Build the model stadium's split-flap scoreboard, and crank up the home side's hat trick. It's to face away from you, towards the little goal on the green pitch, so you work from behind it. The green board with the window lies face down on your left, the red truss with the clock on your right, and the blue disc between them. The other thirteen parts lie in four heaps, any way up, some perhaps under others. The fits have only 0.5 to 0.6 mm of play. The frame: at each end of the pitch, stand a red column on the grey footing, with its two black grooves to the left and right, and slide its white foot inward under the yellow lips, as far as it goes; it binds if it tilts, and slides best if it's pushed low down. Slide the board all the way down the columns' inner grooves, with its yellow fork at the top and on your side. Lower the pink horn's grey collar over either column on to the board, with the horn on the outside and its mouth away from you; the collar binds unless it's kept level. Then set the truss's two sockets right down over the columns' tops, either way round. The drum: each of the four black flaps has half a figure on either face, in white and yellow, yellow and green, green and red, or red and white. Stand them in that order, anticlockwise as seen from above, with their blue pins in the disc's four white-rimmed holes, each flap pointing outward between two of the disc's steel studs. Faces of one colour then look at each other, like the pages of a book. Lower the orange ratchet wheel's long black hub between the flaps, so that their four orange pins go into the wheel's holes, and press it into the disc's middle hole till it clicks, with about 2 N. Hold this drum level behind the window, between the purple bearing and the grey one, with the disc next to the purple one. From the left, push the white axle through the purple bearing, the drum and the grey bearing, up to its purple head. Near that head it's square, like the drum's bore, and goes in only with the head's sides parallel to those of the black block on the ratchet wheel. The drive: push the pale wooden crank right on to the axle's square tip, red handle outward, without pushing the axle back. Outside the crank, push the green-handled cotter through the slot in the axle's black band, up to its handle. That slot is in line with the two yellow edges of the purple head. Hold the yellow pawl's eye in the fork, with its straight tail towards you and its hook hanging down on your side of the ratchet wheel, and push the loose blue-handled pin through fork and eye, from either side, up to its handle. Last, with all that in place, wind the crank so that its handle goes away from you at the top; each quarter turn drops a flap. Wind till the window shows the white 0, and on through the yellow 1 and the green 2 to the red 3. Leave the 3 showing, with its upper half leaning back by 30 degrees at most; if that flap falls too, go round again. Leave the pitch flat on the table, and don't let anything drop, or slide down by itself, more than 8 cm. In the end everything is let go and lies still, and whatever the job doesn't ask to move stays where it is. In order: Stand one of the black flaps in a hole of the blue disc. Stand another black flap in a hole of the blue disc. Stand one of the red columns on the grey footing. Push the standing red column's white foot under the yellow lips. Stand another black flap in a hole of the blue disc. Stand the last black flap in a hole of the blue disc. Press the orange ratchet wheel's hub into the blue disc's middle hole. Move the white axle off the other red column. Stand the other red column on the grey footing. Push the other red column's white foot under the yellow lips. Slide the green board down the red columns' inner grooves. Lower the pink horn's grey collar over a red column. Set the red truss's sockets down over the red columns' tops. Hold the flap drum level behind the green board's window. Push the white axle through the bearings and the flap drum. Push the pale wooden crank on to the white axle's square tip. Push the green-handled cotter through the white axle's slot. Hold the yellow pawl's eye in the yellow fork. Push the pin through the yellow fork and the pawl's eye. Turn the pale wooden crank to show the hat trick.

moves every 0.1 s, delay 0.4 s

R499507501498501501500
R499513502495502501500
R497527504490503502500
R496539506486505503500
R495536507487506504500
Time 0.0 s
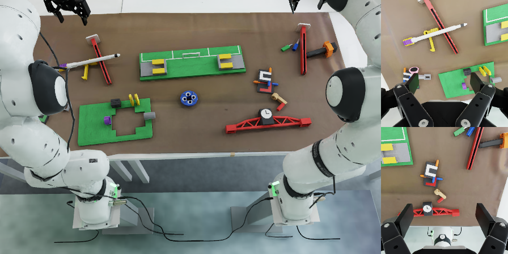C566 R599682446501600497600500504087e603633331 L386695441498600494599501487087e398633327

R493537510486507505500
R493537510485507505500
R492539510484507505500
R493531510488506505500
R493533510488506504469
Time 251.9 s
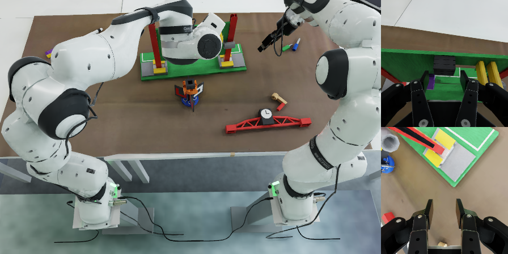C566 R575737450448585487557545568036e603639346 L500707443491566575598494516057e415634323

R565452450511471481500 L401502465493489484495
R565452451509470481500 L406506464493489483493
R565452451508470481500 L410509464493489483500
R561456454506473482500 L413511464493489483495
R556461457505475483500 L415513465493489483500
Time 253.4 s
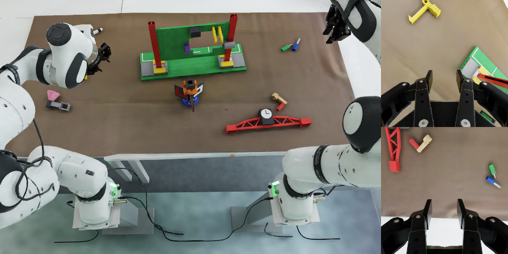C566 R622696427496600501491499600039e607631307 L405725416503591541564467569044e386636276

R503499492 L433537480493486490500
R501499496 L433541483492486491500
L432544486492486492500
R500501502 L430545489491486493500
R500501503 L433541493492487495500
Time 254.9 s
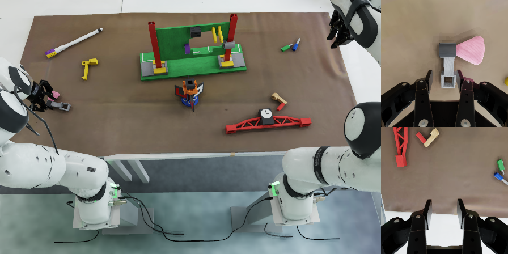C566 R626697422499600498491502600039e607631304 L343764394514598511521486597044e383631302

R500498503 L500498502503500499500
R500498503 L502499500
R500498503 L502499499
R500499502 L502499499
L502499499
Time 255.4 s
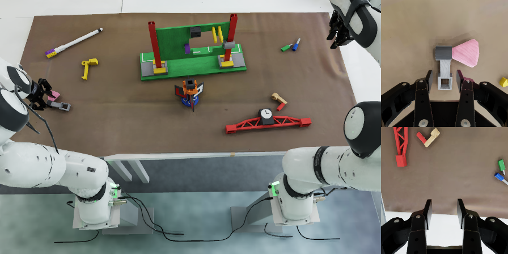C566 R626697422499600498491502600039e607631304 L342763396515598515520482596044e383631303

L502499499
L502499499
L502499499
L502498499
L502498500
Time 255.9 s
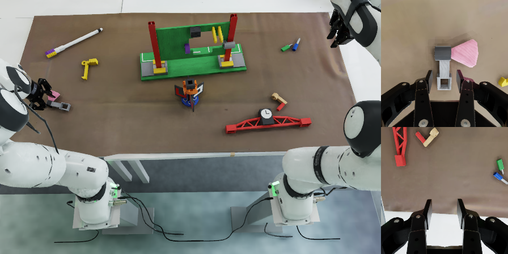C566 R626697422500600498491502600039e607631305 L342763396515598516520482596044e383631303

L502498500
L501498500
hold
hold
hold
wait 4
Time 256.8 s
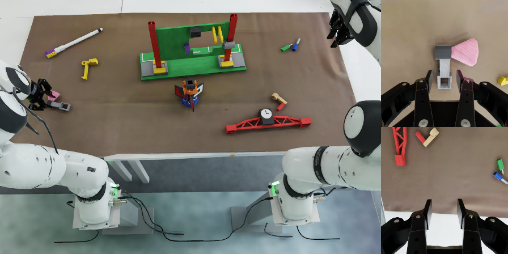C566 R626697422500600498491502600039e607631305 L342763396515597516520481596044e383632302

hold
L500503500
L501506501
L502512502
L502517503
L501516504
L499519504
L496519504
L495520504498500502500
L494520504498500503500
L493519503497499503500
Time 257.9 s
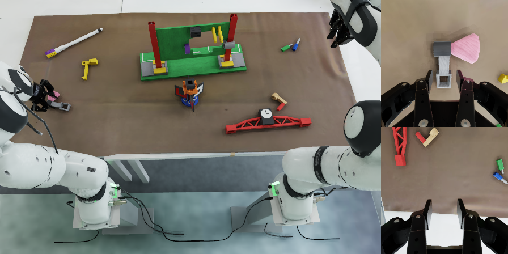C566 R626697422500600498491502600039e607631305 L345765396517597518520479596044e383631303

L493519503497499503500
L493516503497500503500
L492514503498500503500
L492512502498500503500
L492510502498500502500
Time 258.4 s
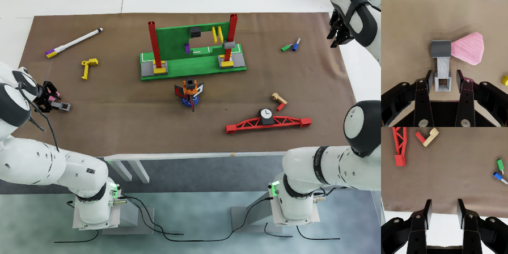C566 R626697422500600498491502600039e607631305 L346768397517597519520478596044e383631307

L492509502498500502500
L492508502498499502500
L492508502497499503500
L492508502497499503500
L492507502498500503500
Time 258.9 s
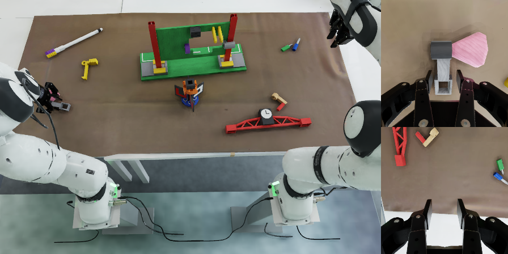C566 R626697422500600498491502600039e607631305 L346771397517597518520478596044e384631310

L493505503
L495502503
L497500502
hold
hold
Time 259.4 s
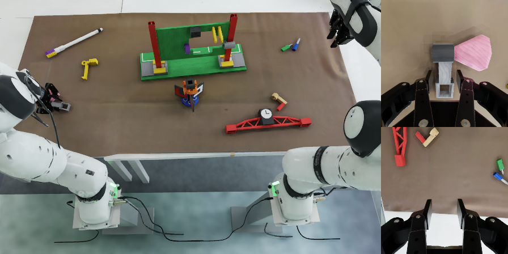C566 R626697422500600498491502600039e607631305 L345772397516597517520480596044e384631312

L502498499
L502498499
L502498499
L503498499
L503498499
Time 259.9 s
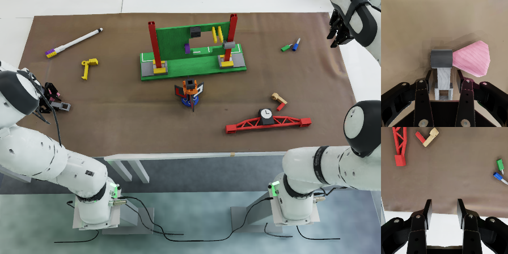C566 R626697422500600498491502600039e607631305 L343773398514598516520481596044e385632315

L503498499
L503498499
L503498499
L503498499
L503498499
L503498499
L502499499
L502499499
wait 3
L499501500499500500460
L499501500499500500460
L499501500499500500460
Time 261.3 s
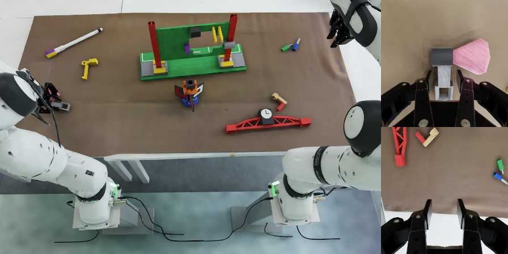C566 R626697422500600498491502600039e607631305 L344772397515597517520480596044e384632314

L498501501499500501473
L498501501499500501480
L498501501499500501480
L498501501499500501480
L498501501
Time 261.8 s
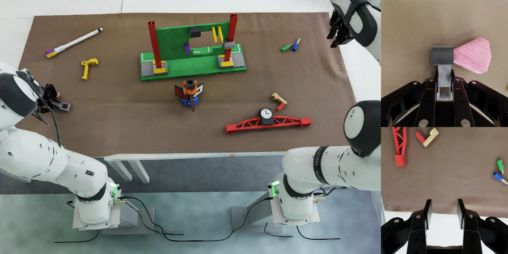C566 R626697422500600498491502600039e607631305 L344772397516597517520480596020e384631313

L498501501
L497501500
L497501500
L497498500
L497496500
L501485501
L505475502
L515457507500497499490
L525442510501497497490
L536429514502496497490
L542423515503496497490
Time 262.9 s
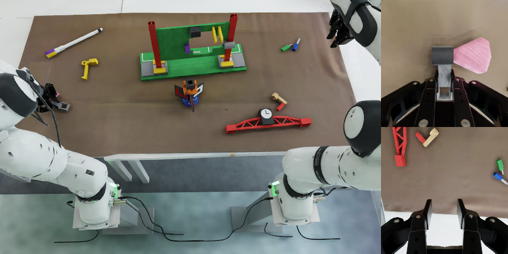C566 R626697422499600498491502600039e607631305 L344771397514598515521483596020e385631312

L546422516502495498490
L547424515501495498490
L547428515500495498490
L547431515499495499490
L548434517499495499490
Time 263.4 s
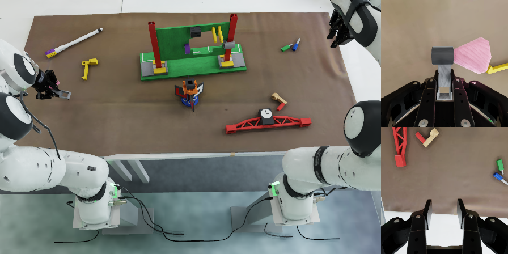C566 R626697422499600498491502600039e607631305 L353752403514598512518485597020e386631300

L551435518499495499490
L555437520499494498490
L559439522498494497490
L562443524498494497490
L563446526498494497490
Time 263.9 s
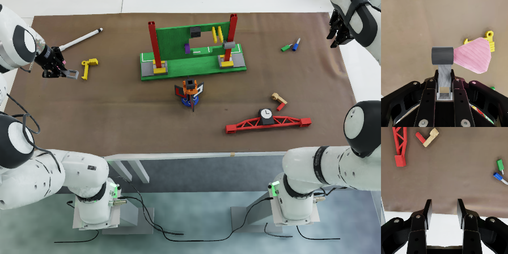C566 R626697422499600498491502600039e607631305 L369727411514598512512487598020e388632290

L557457526497494497490
L551468526497495497490
L546475525496495497490
L535483521497496497490
L535485520497496497490
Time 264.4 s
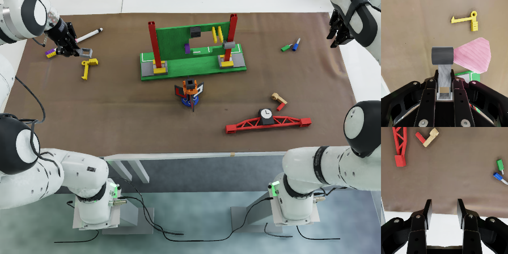C566 R626697422499600498491502600039e607631305 L390704418514598511506488599020e391631292

L538485520497496497490
L543483521497495497490
L538486518497496498490
L540489520497496498490
L541491521497495497490
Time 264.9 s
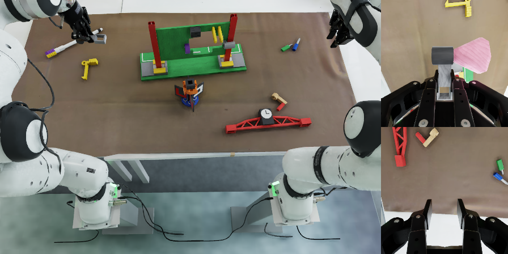C566 R626697422499600498491502600039e607631305 L404696426514599509502491600020e394630300

L545492523497495497490
L538493519497496498490
L540497520497496498490
L542499521497495498490
L545501522497495497490
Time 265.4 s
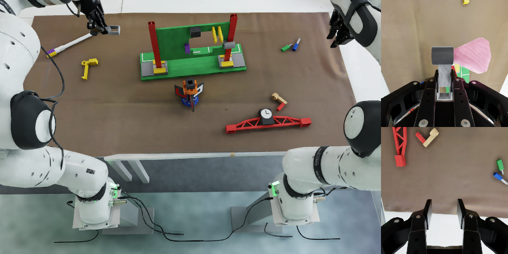C566 R626697422499600498491502600039e607631305 L418692432514599507498493600020e397630308

L539501519498495498490
L535502518498496498490
L530502516498496498490
L527501514498496497490
L524501512498497497490
